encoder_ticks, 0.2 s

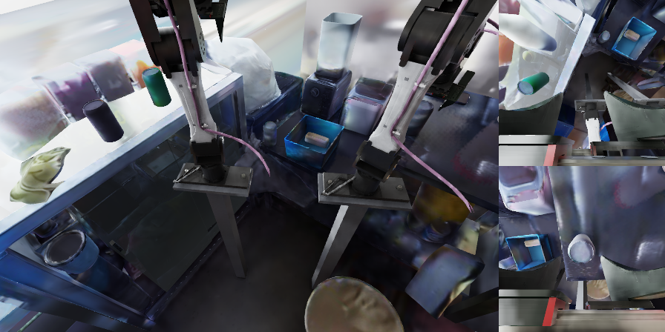R joints -35 91 61 -26 -2 0, 307 -423 359, 47 -29 -83, -56 -83 -3, 86. L joints 11 86 110 -88 4 10, 271 251 578, 45 0 -89, -1 -100 -1, 87. Camera -423 -3 818, 65 16 -74, 16 -98 -7
1645,3087,2738,1757,2025,2045,86,2169,3026,3304,1041,2097,2160,87

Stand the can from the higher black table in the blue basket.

1645,3120,2738,1769,2025,2044,87,2169,3026,3304,1041,2097,2160,87
